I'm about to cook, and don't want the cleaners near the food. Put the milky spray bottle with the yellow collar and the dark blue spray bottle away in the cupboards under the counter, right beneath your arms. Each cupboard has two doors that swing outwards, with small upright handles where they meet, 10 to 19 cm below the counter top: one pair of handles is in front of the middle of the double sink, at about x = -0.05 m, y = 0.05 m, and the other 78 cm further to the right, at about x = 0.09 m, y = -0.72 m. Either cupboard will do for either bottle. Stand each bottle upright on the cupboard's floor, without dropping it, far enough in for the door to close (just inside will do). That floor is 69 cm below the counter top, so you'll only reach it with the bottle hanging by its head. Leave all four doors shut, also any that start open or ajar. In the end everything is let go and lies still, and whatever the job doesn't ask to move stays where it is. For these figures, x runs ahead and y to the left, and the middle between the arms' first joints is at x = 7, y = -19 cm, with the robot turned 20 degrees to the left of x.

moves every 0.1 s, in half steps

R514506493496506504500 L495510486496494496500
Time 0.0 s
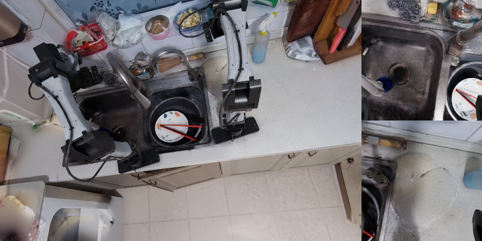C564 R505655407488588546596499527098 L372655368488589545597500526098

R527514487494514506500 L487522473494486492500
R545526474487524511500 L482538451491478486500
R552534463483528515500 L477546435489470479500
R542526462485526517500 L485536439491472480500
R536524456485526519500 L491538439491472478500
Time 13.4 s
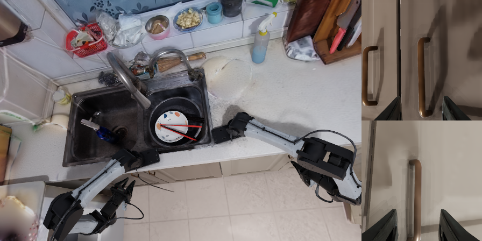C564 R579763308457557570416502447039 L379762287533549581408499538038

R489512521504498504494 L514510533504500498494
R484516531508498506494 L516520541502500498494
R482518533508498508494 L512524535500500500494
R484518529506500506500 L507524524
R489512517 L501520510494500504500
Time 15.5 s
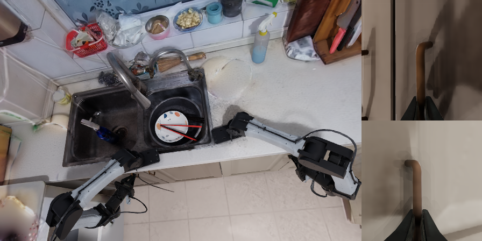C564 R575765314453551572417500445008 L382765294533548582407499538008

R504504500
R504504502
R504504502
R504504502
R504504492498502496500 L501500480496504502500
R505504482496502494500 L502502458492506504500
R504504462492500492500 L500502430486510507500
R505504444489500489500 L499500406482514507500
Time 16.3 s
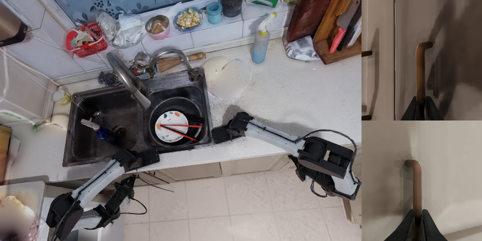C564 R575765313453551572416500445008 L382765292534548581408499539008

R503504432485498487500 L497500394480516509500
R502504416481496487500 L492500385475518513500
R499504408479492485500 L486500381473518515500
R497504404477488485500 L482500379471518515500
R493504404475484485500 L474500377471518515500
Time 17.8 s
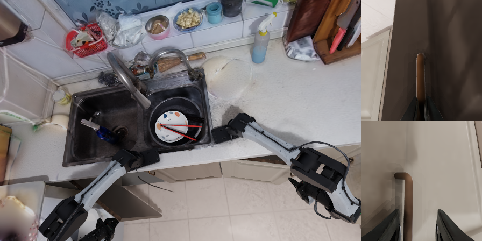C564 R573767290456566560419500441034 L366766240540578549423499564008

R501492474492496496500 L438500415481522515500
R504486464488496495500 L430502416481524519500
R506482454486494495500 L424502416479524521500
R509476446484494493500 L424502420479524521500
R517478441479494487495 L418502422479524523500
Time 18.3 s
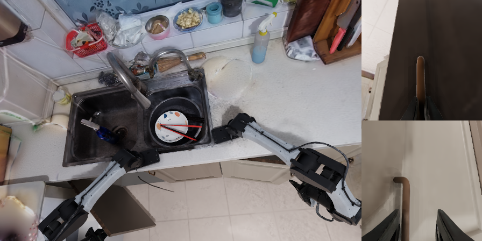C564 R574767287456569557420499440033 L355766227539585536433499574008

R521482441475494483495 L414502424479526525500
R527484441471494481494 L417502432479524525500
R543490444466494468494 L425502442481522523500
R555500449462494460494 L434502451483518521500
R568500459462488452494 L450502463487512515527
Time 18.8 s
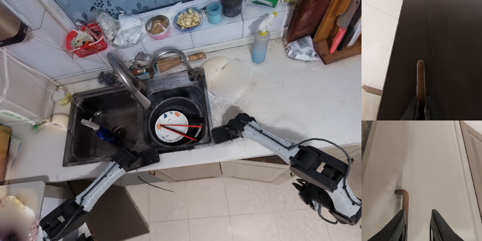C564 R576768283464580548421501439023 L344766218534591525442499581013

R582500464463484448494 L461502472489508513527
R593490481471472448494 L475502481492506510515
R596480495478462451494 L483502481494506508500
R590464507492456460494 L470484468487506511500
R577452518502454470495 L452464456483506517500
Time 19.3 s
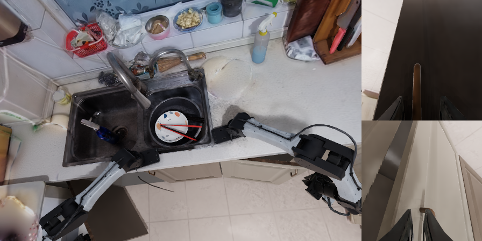C564 R587769287474590536435512425012 L341766217531592522443500582034

R563436525513456481495 L448448451475500527500
R550422533519456489495 L454436452470494537500
R530412550526458503495 L464416466466492540500
R504410570529460517500 L452390454453492550500
R474432585535470526500 L442378455447494551500
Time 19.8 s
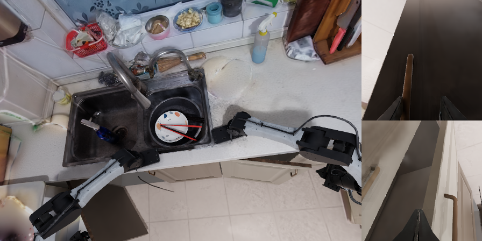C564 R597757295469587538457523413000 L340758219520597514441500581034

R449456590539478530500 L439376469451496552500
R442474573535488528500 L441396473460498544500
R439486553531496518500 L444412489462502538500
R440492539530504510500 L446424507464504532500
R440494531530508502500 L451420528466506530500
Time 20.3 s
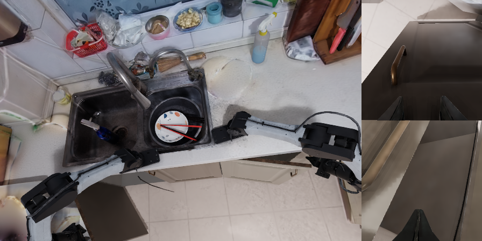C564 R587755310455572553458536417000 L338744225503600500441502580034

R459488514520506499500 L450426503469504528500
R481488477503500490500 L448426503471504529500
R480490461494498496500 L449432511473506527500
R474494451486494499500 L454434536475508525500
R472494455486494501500 L453436524477506523500
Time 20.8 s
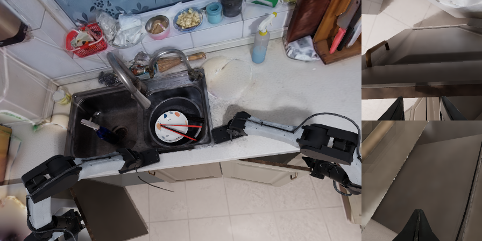C564 R585755309459572556458540419000 L335738236497600494444503583034

R471496442480492503500 L447436521475506523500
R469496432476490505500 L447438523477506521500
R470496422472488507500 L450440542479508519500
R473494431476490507500 L451442528481508517500
R474494429474492507500 L451444528481508517500
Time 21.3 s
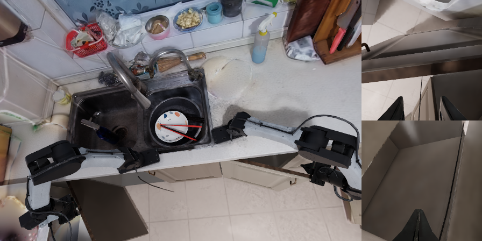C564 R582757300457578545462530412000 L329731250491599491452504587034

R476494425472492505500 L452446532481508515500
R478496419470492504500 L456446546483508513500
R484494427474494503500 L458448534483508513500
R484492425472494503500 L458446534485508513532
R484492421470494502500 L462450538485508513532
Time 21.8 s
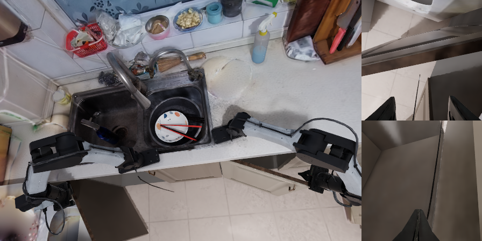C564 R578758291453581535465519408000 L324727262489599490459505591057

R484492415468494502500 L461448552485510513517
R490490423470496500500 L464452540487508513500
R490490421470496500500 L464452542489510513500
R488490419468496502500 L466454544489510513500
R486492413466496502500 L463450556491514516500
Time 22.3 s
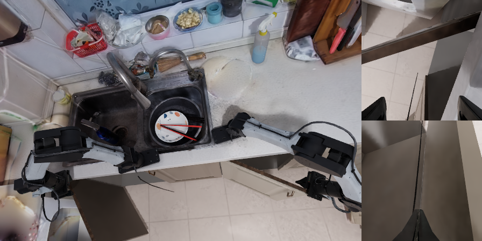C564 R575759282449583524466507406000 L321723276488599491468505595065

R490490421470496502500 L464452546491512518500
R488490421470496502500 L468452546493514518500
R486490419470496502500 L471456553493514518500
R484492417468496504500 L473454567495518518500
R488492427472498503500 L473456555495516518500
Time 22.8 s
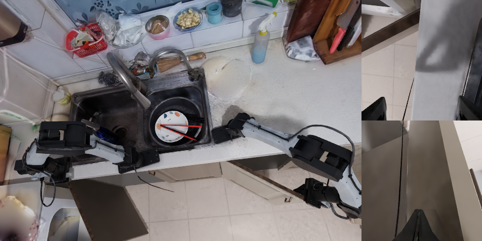C564 R571760274447583515467497406000 L319720289486599492480505598065

R491492435474498503500 L475454553497516518500
R495492446478498503500 L479454557499516520500
R495492450480498503500 L482452571501520520500
R496492454482498501500 L481456559501516520500
R498494460484500501500 L485454559501516520500
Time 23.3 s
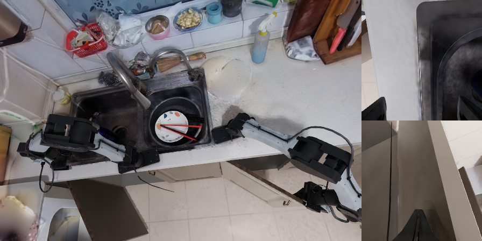C564 R569759269445583509468489406000 L320716304483598495495504600065

R498494464486500499500 L491454562503518520500
R502494468488500499500 L496450574503522520500
R502494470488500499500 L491454562505518520500
R501494472488500499500 L495454562505516522500
R501494472488500499500 L503454564505516520500
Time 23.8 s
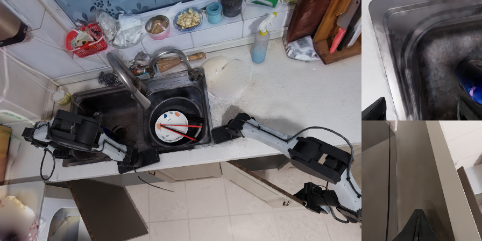C564 R569759268445583508468488406000 L324713317480598500508502600065

R502494470488500499500 L508450575507520522500
R501494472488500499500 L499452560507516522500
R501494472488500499500 L505456556507516522500
R501494472488500499500 L511458561507516520500
R501494472490500499500 L520454571507520522500
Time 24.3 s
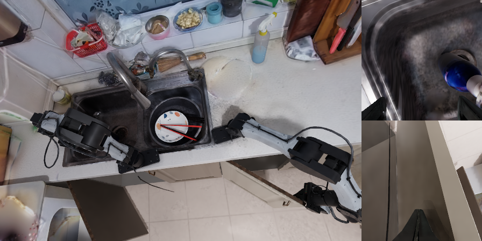C564 R569759268445583508468488406000 L331709330477597505523500597065

R501494472490498499500 L509454561507516522500
R501496474490498499500 L513462555509516522500
R499496476492500500500 L513470551509514520500
R501496478492500500500 L515474553507514520500
R501496480492500500500 L507470552509514524500
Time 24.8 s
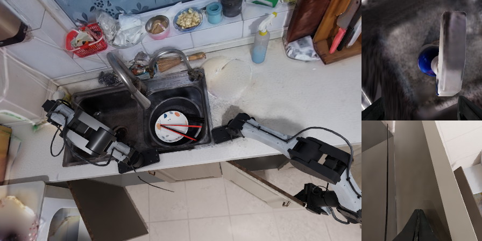C564 R569759267445583507468487406000 L340708341476597511537499593065

R501496480492500500500 L496468542509508524500
R501496482492500500500 L488474531507506524500
R501496482492500500500 L481476527507504524500
R501496482494500500500 L479480525507504524500
R501496482494498500500 L477478523509502524500
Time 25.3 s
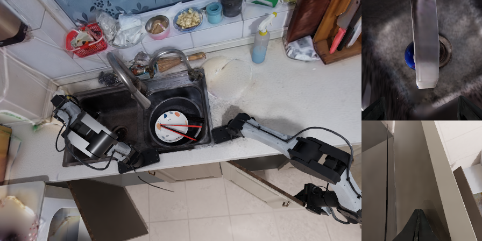C564 R569759267445583507468486406000 L345709345476596512543499590065

R501496482494498500500 L475474525509502524500
R501496482494498500500 L473474525509502524500
R501496482494500500500 L473476525509502524500
R501496482494500500500 L471474521509502524500
R501496484494500500500 L469470518511500523500
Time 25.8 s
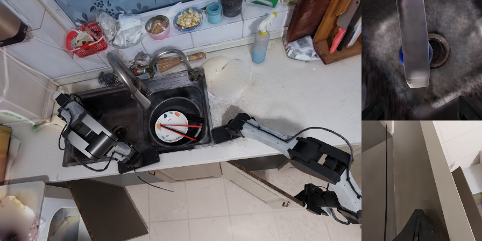C564 R569759266445583506468486406000 L347711346476596512545500589065

R501498486 L465466518511498523500
R501498488 L465466516511498523500
R501498488 L465468516509498522500
R501498488 L465468516509498522500
R501498488 L467468516509498520500
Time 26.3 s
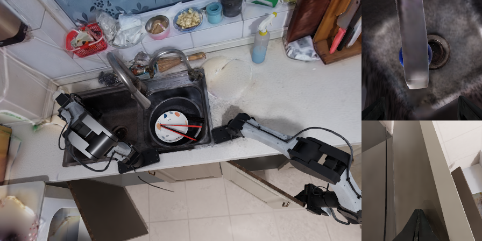C564 R569759266445583506468486406000 L346711347475596512545500589065

R501498488 L467468514509498520500
R501498488 L467468514509498520500
R500498492 L467468514509498520500
R500500496 L467468514509498520500
L467468514509498520500
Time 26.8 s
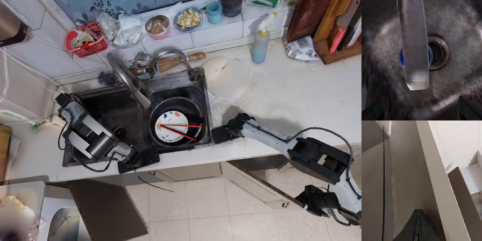C564 R569759264445583504468484407000 L346710347473595513545501589065

L469470514509500518500
L477478513507500514500
L484486509504500508500
L488490505502500506500
L492490506
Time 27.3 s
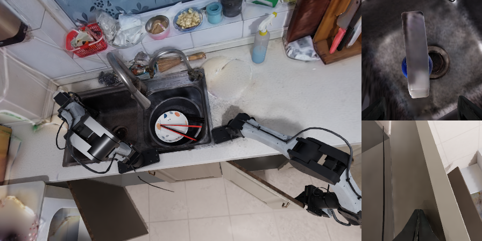C564 R569759264445583504468484407000 L343708348468593515544501590065

L492492506
L492492506
L492492506
L492492506
L494492506
L494492506
L494492506
L494492506
L494492506
R516492505498498498500 L494492506
R534484508498498496500 L494492506
R559456525498488492500 L494492504
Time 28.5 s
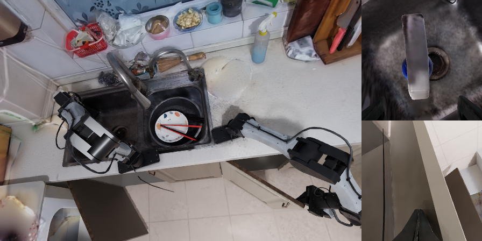C564 R572758264446584502468482407000 L343708348467593515544501590065

R580430548501476490500 L496492504
R574402578505468490500 L496494504
R572372588507466488500 L496494504
R555352591509468484500 L496494504
R537352594511470487500 L496494504
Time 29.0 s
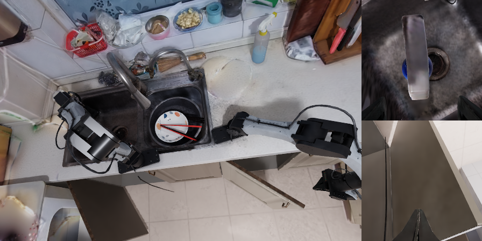C564 R586745275452587491485482403000 L343708348466593515544501590065

R517366605514470491500 L496494504
R510376615516468493500 L496496502
R504386624518468491500
R501390630519468489500
R494406620519474489500
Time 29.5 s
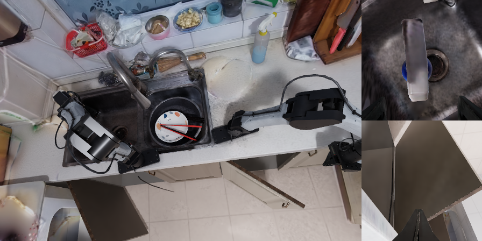C564 R592723294461591486505487401000 L342707349466593516544501590065

R490424610517478489500
R487438599516482491500
R484456575514488495500
R486458575514488493540
R484458581512488491540
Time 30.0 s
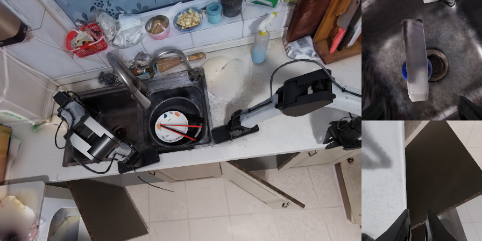C564 R592713312468594486518492402028 L342707349466593516544501590065

R481452595513486489540
R486456581513488489527
R484456579515490487518
R480460581515492489505
R475458591515490487500
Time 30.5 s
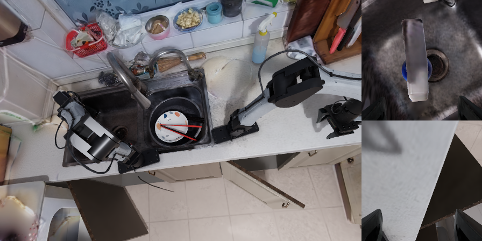C564 R591708324474596488526495404065 L342707349466593516544501590065

R482462579515490489500
R480462579515490487500
R478462579517492485500
R473460589517490485500
R480462577517490485500
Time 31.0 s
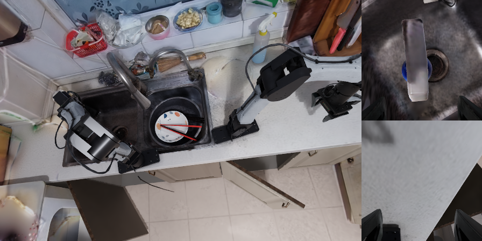C564 R589702341482598491536498407065 L342707349466593516544501590065

R478464577517492483500
R474466579519492483500
R469464589519490479500
R478466577519490481500
R474466575521492479500
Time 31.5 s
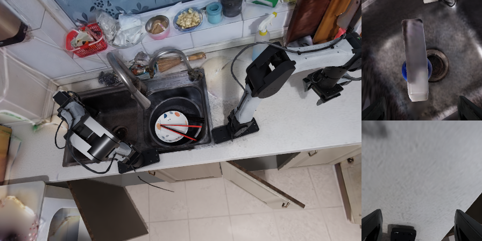C564 R585697355491600496544500410065 L342707349466593516544501590065

R470468575521492479500
R462468584523490475500
R468470572521492479500
R468468570523494477500
R466468570523494477500
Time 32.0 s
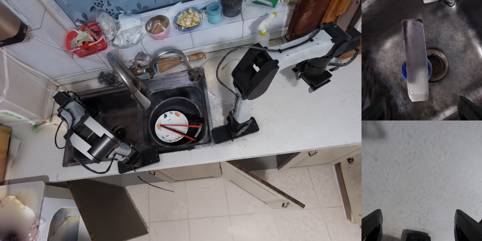C564 R578693366502600502550501413065 L342707349466593516544501590065

R456466582525490475500
R464468568523492479500
R467462566525492479500
R467460566525492481500
R456456576525490479500
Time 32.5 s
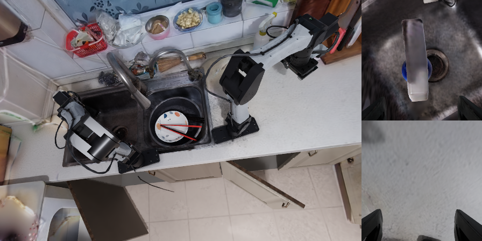C564 R571688377511599510556502417065 L342707349466593516544501590065

R465460562523492481500
R458446570523492481500
R452432582525490481500
R443410601525486479500
R442390607527488479500
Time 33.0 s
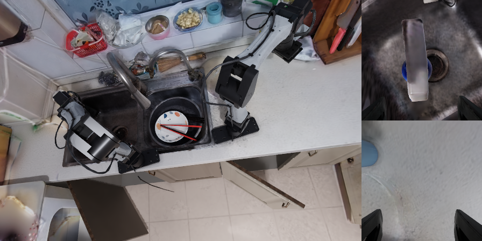C564 R559678395518596523567505426065 L342707349466593516544501590065

R447388603521492481500
R445404601513496489500
R453442590502500492500
R464466570500502496500
R475482549498504496500
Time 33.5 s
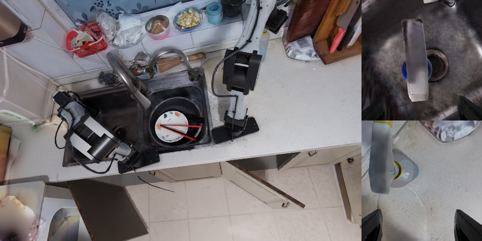C564 R549664415523593529572504431065 L342707349466593516544501590065

R482482539500504496500
R484478535502504494500
R488484531504502494500
R493490526504502494500
R497494522
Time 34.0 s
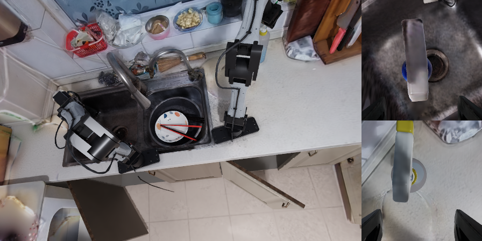C564 R546665421524594525571500430065 L342707349466593516544501590065

R497492522504500496500
R497490524506500496500
R495490526506500496500
R495490526506500496500
R495488520506500496500
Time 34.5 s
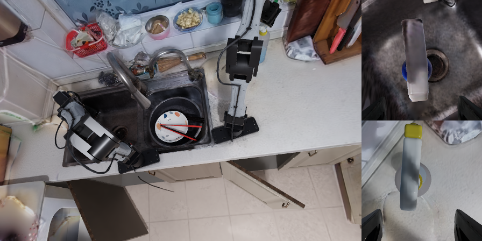C564 R546666424525594523571499430065 L342707349466593516544501590065

R497486514508500496500
R498484508508500496500
R498484508508498496500
R498484508508498496500
R498484508508498496500
R498484508508498496500
R498484508508498496500
R498484508508498498500
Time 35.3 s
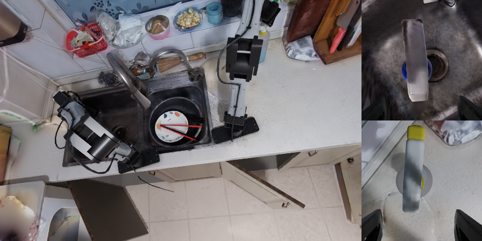C564 R545666425525594523571498430065 L342707349466593516544501590065

R500484508508498498500
R500486506508500498500
R500486506506500498500
R500488504506500498500
R500488504506500498500
R500490502
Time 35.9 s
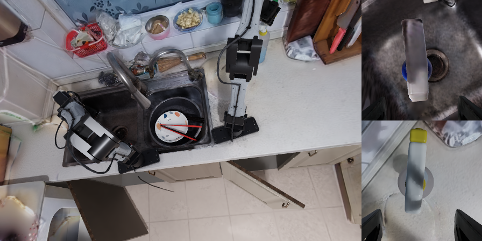C564 R545666426526594524571498430065 L342707349466593516544501590065

R500490502
R500490502
R500490502
R500490502
R500490502
R500490502
R500490500
R500490500
R500490500
R500490500
R500490500
R500502504504504500500 L498510498500498500500
R502514508504508500500 L496522498502496500500
R503532512502514500483 L494538496500492500485
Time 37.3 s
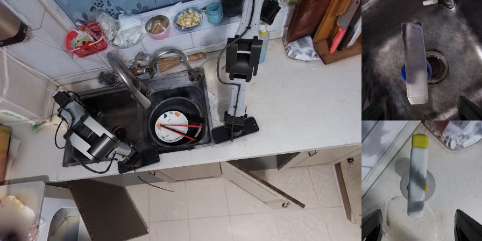C564 R546666427527593526570500429062 L342708349465592517544501590062

R505548516500518500483 L494556492500490498485
R507550516500514500490 L492556494498492498492
R511548515500510500500 L486548495500492500500
R511540513 L484532497502492502500
R511532511 L486526495502492502500
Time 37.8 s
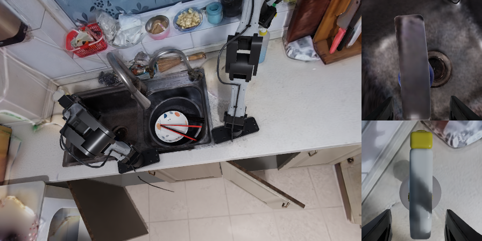C564 R546673429528593525566500425049 L340716350466593516543501590051

R510524506 L492518494502494500500
R508520502 L498514492500494500500
R506518498496502500460 L503512490500494498460
R506518496496502500460 L505514488498494498460
R506518494496502502471 L507514488498494496468
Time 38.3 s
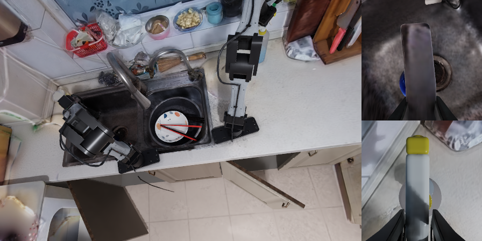C564 R547673430529592526566501425025 L339716350464592516543501590023

R506518494496502502476 L507514488498496496478
R506518494496502502476 L507514488498496496478
R504518496496502502476 L507514488498496496478
R502518496 L507514488498496496490
R502518496 L507514488498496496490
R504518496 L507514488
R504518496 L508514490
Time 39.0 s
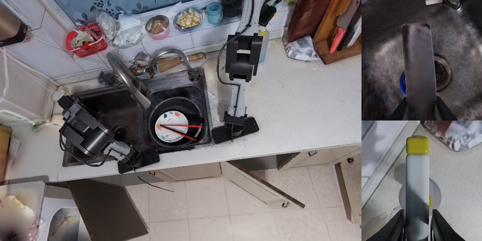C564 R547673430529592526566501425025 L339716350464592516542500591023

R504502496 L508498490
R504488496 L508484490
R504472496 L508468490
R504462498 L508454492
R504474500 L506454494
